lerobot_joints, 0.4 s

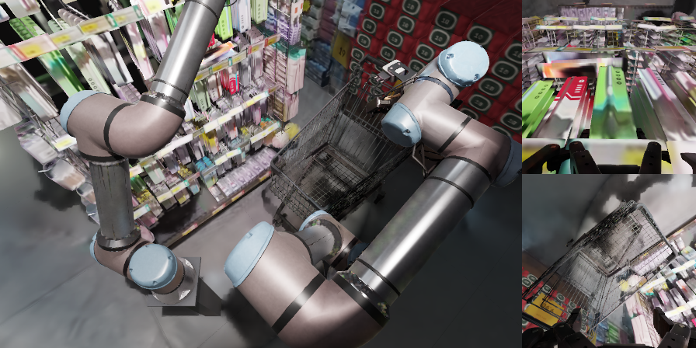R joints 44 -127 111 -95 -70 -41, 372 -365 1230, 49 -2 -87, 2 100 -1, 88. L joints 66 -62 35 -81 -59 -56, 762 259 1345, 45 37 -81, -62 79 1, 60. Camera -189 -16 1797, 54 2 -84, 0 -100 -2
{"right_j1.pos": 44.1, "right_j2.pos": -127.2, "right_j3.pos": 111.0, "right_j4.pos": -95.1, "right_j5.pos": -70.4, "right_j6.pos": -40.6, "right_grip.pos": 100, "left_j1.pos": 65.7, "left_j2.pos": -62.2, "left_j3.pos": 35.3, "left_j4.pos": -80.7, "left_j5.pos": -58.9, "left_j6.pos": -56.5, "left_grip.pos": 69}

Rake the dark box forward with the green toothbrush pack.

{"right_j1.pos": 44.1, "right_j2.pos": -127.2, "right_j3.pos": 111.0, "right_j4.pos": -95.1, "right_j5.pos": -70.4, "right_j6.pos": -40.6, "right_grip.pos": 100, "left_j1.pos": 66.2, "left_j2.pos": -61.4, "left_j3.pos": 34.3, "left_j4.pos": -80.7, "left_j5.pos": -59.0, "left_j6.pos": -55.9, "left_grip.pos": 45}
